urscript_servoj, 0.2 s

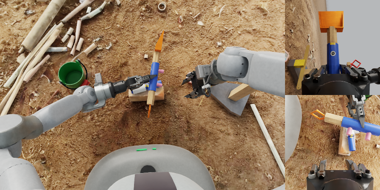R joints 53 47 -115 103 50 -14 -33, 417 -148 310, 0 34 -94, 99 15 6, 49. L joints 13 -52 68 -64 -128 19 51, 482 -28 291, 28 -96 -1, -8 -3 100, 32. Camera 148 25 1255, 26 0 -97, -2 -100 0
servoj([0.9334, 0.8268, -2.0155, 1.7969, 0.8714, -0.2497, -0.5793]) # right
rq_move(125) # right
servoj([0.2248, -0.9151, 1.1862, -1.1242, -2.2399, 0.3398, 0.8934]) # left
rq_move(171) # left

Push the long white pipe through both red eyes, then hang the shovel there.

servoj([0.9502, 0.7665, -2.0708, 1.8174, 0.7321, -0.1705, -0.6148]) # right
rq_move(122) # right
servoj([0.2068, -0.9180, 1.1970, -1.1098, -2.1593, 0.2859, 0.9281]) # left
rq_move(255) # left
